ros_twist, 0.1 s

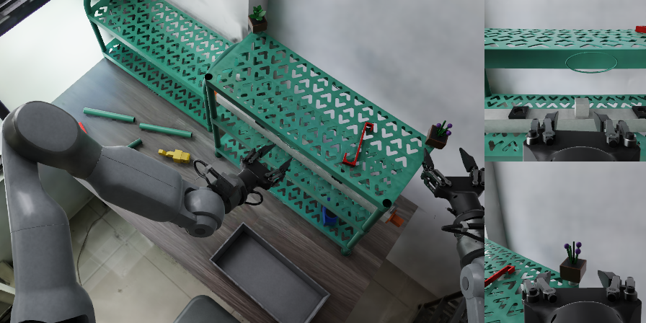R 751 -113 484, 76 59 -28, 62 -79 1, 75. L 606 188 332, 94 -8 -34, -8 -100 1, 56. Camera 155 -40 1320, 34 27 -90, 62 -79 0

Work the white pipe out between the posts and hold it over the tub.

right_twist: {linear: {x: 0.000, y: 0.000, z: 0.000}, angular: {x: 0.00, y: 0.00, z: 0.00}}
right_gripper: {position: 0.076}
left_twist: {linear: {x: 0.018, y: -0.044, z: -0.010}, angular: {x: 0.00, y: 0.00, z: 0.00}}
left_gripper: {position: 0.056}
